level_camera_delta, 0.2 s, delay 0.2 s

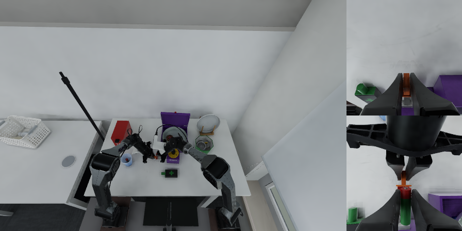R -79 842 413, -50 86 11, 5 -9 99, 14. L -123 898 418, 45 89 -6, 6 4 100, 9. Camera 934, 1 75 66, 100 -2 0

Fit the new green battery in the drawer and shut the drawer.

R502533499499501500493 L500500500500500500494
